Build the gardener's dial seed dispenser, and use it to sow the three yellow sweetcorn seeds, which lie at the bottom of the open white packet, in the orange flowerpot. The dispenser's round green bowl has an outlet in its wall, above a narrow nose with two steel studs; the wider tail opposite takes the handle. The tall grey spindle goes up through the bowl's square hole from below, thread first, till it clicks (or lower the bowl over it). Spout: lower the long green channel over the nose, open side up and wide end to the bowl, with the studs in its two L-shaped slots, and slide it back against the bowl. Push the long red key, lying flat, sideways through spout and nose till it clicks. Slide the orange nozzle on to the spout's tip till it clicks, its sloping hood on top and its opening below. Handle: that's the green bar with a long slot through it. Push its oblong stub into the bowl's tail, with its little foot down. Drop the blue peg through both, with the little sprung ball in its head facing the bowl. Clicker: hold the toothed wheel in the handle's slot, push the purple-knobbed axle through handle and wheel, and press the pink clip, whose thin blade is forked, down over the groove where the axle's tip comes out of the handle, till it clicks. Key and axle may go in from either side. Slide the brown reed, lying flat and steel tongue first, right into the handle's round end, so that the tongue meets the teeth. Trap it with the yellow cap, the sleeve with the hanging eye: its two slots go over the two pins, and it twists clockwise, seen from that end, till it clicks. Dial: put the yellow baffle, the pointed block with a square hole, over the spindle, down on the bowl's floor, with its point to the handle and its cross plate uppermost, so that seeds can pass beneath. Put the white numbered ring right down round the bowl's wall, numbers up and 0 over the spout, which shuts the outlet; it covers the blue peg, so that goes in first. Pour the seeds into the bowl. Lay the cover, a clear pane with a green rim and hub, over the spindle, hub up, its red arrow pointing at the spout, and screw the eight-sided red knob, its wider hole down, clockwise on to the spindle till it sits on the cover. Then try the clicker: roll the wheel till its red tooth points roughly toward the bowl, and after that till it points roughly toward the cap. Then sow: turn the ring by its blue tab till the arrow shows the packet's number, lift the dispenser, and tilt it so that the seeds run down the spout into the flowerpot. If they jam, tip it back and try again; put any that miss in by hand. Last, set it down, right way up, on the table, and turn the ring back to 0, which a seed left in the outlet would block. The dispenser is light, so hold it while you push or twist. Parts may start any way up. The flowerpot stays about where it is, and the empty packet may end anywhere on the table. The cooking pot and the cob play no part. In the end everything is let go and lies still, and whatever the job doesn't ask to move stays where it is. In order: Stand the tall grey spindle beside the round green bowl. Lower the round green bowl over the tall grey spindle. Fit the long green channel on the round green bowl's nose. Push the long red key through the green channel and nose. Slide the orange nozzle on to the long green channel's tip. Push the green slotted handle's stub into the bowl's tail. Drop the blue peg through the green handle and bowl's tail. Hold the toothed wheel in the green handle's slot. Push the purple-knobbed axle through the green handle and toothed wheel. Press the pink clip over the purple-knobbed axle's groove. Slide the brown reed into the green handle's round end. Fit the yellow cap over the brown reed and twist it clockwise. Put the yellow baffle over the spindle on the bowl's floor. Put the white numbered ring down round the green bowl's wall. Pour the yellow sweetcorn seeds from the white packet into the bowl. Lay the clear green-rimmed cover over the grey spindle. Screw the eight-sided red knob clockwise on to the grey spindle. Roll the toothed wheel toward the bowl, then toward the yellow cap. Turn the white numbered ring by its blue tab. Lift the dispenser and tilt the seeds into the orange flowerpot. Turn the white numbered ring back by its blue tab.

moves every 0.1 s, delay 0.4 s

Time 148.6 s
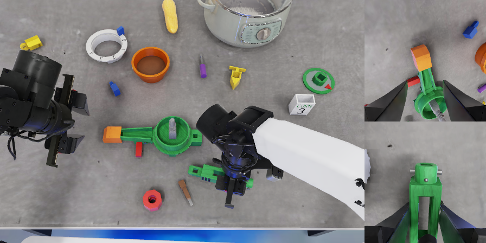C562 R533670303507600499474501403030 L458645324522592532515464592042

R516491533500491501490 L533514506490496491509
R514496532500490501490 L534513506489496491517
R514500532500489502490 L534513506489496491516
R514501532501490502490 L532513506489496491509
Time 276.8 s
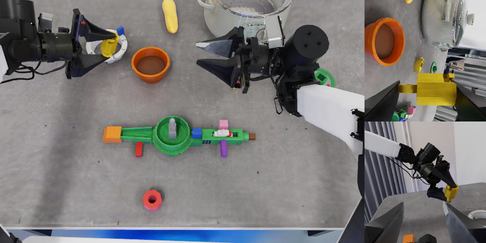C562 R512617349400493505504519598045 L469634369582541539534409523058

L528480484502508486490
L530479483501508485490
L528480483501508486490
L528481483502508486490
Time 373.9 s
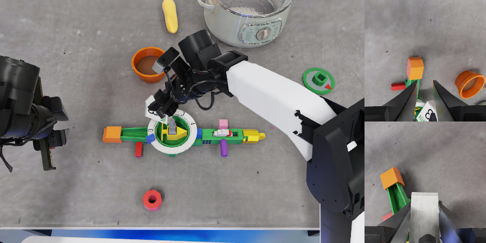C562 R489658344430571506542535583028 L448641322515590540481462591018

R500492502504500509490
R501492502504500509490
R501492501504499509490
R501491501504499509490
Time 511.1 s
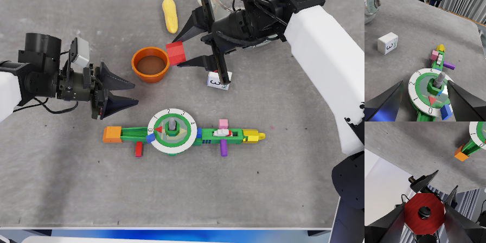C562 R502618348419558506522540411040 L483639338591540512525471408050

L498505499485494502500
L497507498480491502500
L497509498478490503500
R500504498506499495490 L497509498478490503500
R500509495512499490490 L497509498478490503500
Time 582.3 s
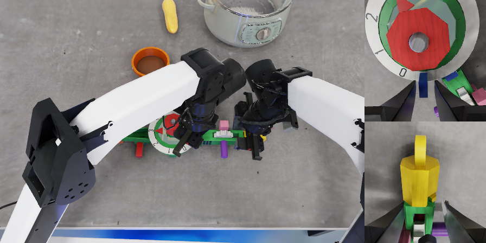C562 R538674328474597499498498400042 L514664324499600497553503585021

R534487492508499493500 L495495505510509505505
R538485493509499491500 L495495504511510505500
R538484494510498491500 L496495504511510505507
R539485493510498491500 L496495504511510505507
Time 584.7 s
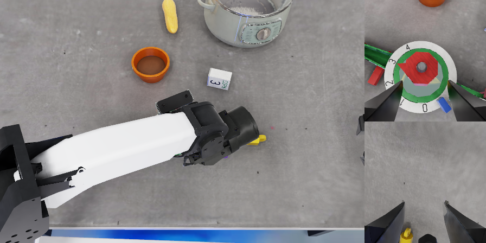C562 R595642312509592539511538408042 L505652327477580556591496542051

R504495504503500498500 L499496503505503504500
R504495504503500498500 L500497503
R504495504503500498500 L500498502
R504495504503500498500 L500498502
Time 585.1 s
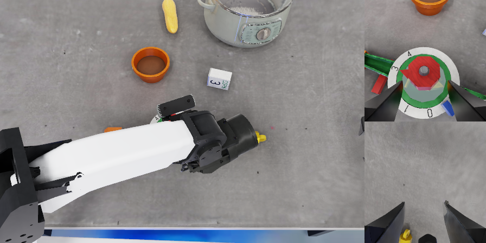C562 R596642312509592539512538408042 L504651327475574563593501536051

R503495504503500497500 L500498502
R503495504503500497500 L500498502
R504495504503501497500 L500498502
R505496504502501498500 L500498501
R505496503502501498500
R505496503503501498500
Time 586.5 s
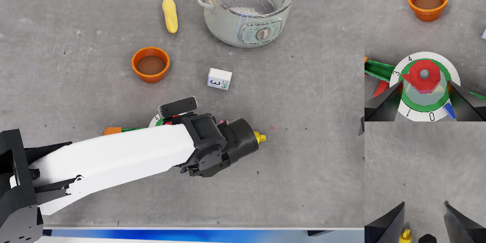C562 R596642312509592539512538408042 L504651328475571566594502534051

R505495504502501498500
R504495503503501498500
R504495503503501498500
R504495503503501498500
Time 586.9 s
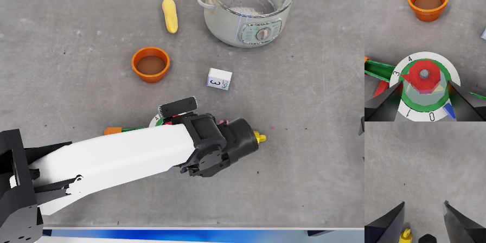C562 R596642312509591540513538409042 L504650328475571566594502534051

R504496503502501498500
R504496503502500498500
R504496503502500498500 L498506504500499499500
R503496503502501498500 L497510508
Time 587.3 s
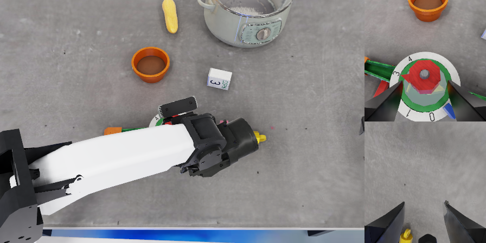C562 R596642312509591540512539409042 L504650328475571566594502534051

R503496503503501498500 L497511509501499499500
R503495503503500498500 L499510507
R504495503502500498500 L500508504500499500500
R504496504502501498500 L500506504
R504496504502501498500 L499506504
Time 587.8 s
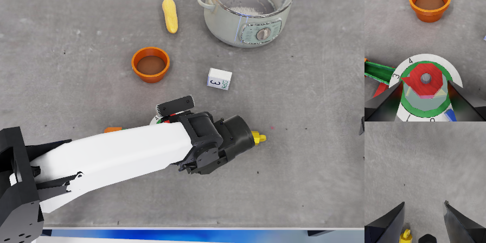C562 R596642312509591540512538408042 L503652330474571566593501536051

R504495503503501497500 L499505505
R504495503503500497500 L499507505
R504495503503501497500 L499506504
R504496504502501498500 L500504502500501500460
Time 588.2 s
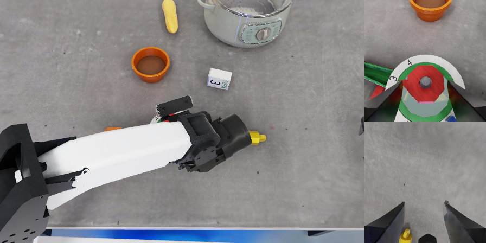C562 R596642312509592539512538408042 L502655331474571566593501537051

R504496504502501498500 L501503500500501500460
R504496504502501498500 L501502499500500500461
R504494503503501497500 L501502499499500500460
R504494503503501497500 L501501499499500500460
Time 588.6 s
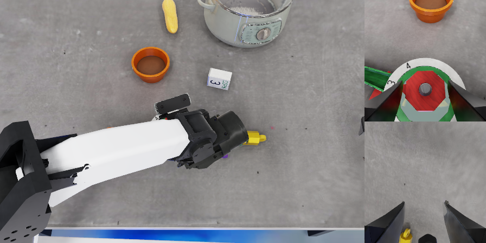C562 R596642312509591540513538409042 L502656333474571566593500537045

R505495503503501497500 L501502499
R505496504502501498500 L501502499
R505496504502501498500 L502501499
R504495504503501498500 L501502499
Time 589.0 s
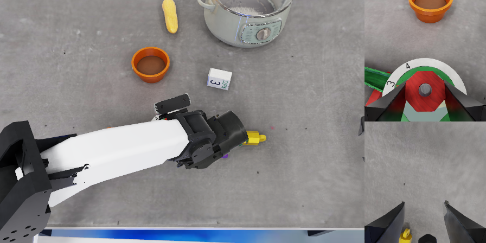C562 R596642312509592539513538408042 L502657333474571566593500537040

R504494503503501497500 L501502499
R504494503503500498500 L502501499
R504495504503500498500 L501502499
R504495504503501498500 L501502499
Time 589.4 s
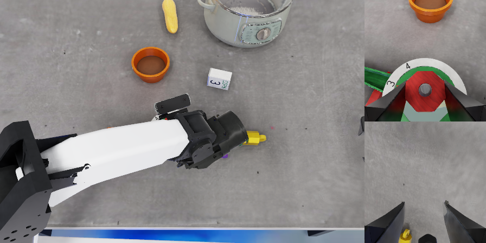C562 R596642312509592539512538408042 L502657333474571566593500537040

R504495504502501498500 L502501500
R504495504502501497500 L501502499
R504495503503500497500 L501502499
R504495503503501497500 L501502499
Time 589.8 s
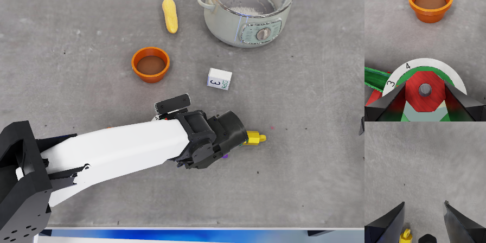C562 R596642312509591540512538408042 L502657333474571566593500537040

R504496503502501498500 L501502499
R505496503502501498500
R504496503502501498500
R504495503503501498500
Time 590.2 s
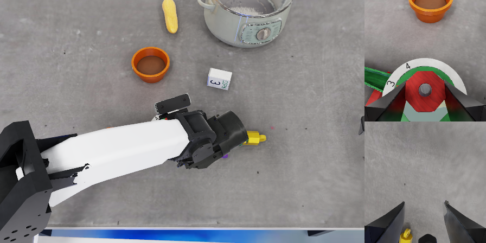C562 R596642312509591540513539409042 L502657333474571566593500537040

R504495503503501498500 L501502499
R504495503503500498500
R504496504502500498500
R503496504502500498500
R503496503502500498500
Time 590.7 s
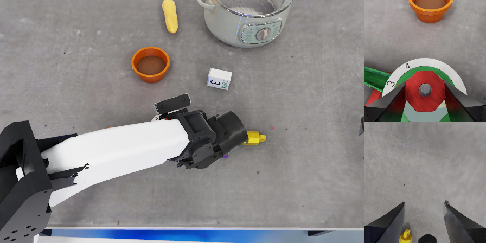C562 R596642312509591539512538408042 L502657333474571566593500537040

R503495503503500497500
R503495503503501497500
R504495503503501498500
R505496504502501498500
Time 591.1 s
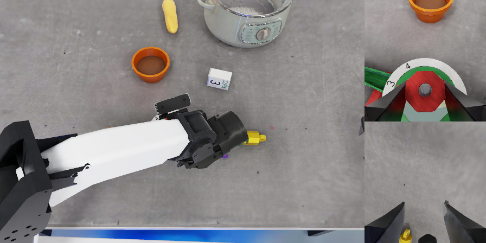C562 R596642312509592539512538408042 L502657333474571566593500537040

R505496504502501498500
R504495504502501498500
R504494503503501498500
R504495503503500497500
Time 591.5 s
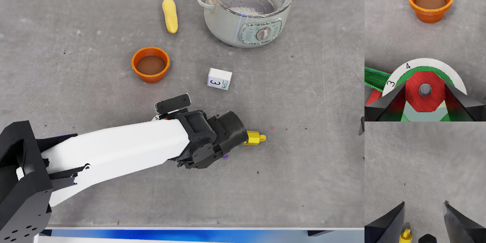C562 R596642312509591540513538409042 L502657333474571566593500537040

R504495503503500498500
R504496503502501498500
R504496503502501498500
R503496503502500498500
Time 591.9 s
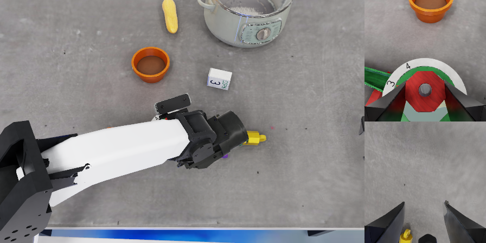C562 R596642312509591540512538408042 L502657333474571566593500537040

R503496503503500497500
R503496503503500498500
R504496504502501498500
R504495504502501498500
R504495504503501497500 L501492501500500501490
R504495503503500497500 L501483501500500503490
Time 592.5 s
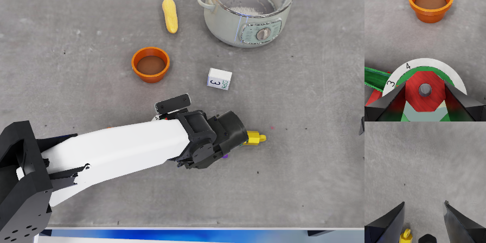C562 R596642312509591540512539409042 L502657333474570566593500537040

R504495503502501497500 L501476501501500504490
R505496503502501498500 L501470502503500504490
R505496503502501498500 L500464504505500505490
R504495503503501498500 L500461506506500505490
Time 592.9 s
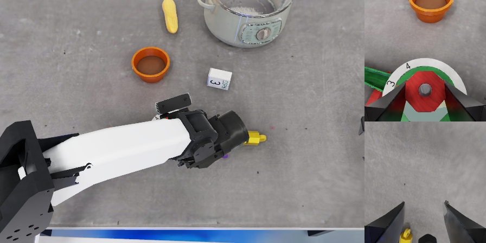C562 R596642312509591540513538409042 L502657333473571566593501537040

R503495503503501498500 L500460510508502506490
R503495503503500498500 L502459514510504506490
R504496504502500498500 L502459519511509504490
R504496504502501498500 L502458523511513502490
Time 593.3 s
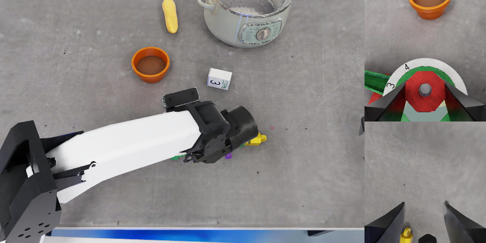C562 R596642312509591539512538408042 L503652331470574560593509535040

R504496503502501498500 L503463527512515500490
R504495503503501498500 L504470528511516499490
R504495503503500498500 L506477527510517499490
R504495503503500498500 L507477526509517498490
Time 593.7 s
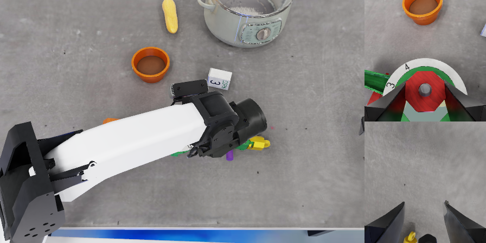C562 R596642312509591539512538408042 L506646332472574561596514526040

R503495504502500498500 L508474527510517497490
R503495504502500497500 L508472528511516496490
R503495503502501497500 L508473527510516496490
R504495503503501497500 L508473527510516495490
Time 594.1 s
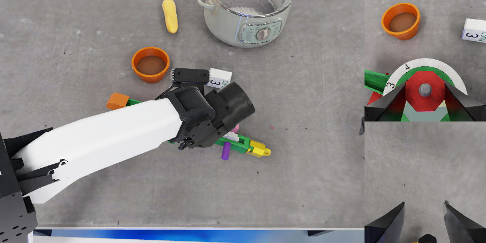C562 R596642312509591540512539409042 L508645338487574567599515502040

R505495503503501498500 L508472525509515495490
R505496503502501498500 L508471523509512495490
R504496503502501498500 L508471521509509494490
R503496503502501498500 L505472517509504494490
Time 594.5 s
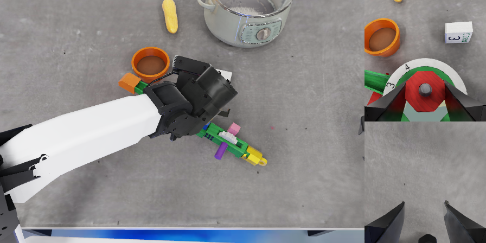C562 R596642312509591540513538409042 L511645343504574567597514478040

R503495503503501498500 L505472516509504494490
R504495503503500498500 L505471517509505494490
R504496503502500498500 L505471519509506493490
R504496503502501498500 L506470519509506493490
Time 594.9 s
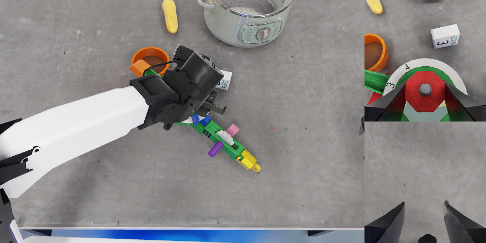C562 R596642312509591539512538408042 L513645347516574565592513462040

R503496503502501498500 L505470517509503494490
R503495503502500498500 L505470514509501494490
R503495503503500497500 L505470513509499493490
R504495503503501497500 L504470513509498493490
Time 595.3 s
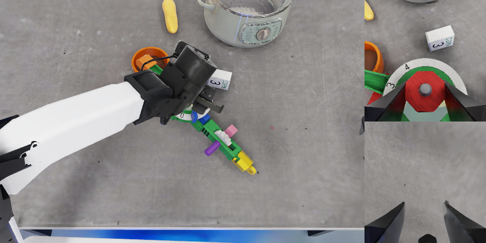C562 R596642312509591540512539409042 L514646349522575563588513454040

R504496503502501498500 L504470513509497493490
R505496504502501498500 L503470513509497493490
R504496503502501498500 L503470513509497493490
R504495503503501497500 L503470513509497493490
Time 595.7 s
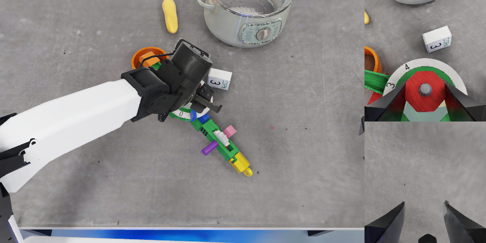C562 R596642312509591540512538409042 L514646350526575561585513449040

R504495503503501497500 L503470513509497493490
R504495503502501498500 L503470512509497493490
R505496504502501498500 L503474511508497495490
R504496503502501498500 L502483508505498497490
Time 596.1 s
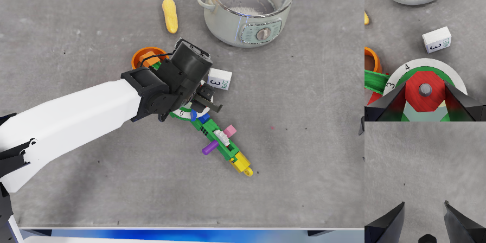C562 R596642312509592539512538408042 L514646350526575561585513449040

R504495503503501498500 L501490504503498498490
R504495503503500497500 L500492503503498498490
R504495503503500498500 L500491504503498498490
R504496504502501498500 L501491504503498498490
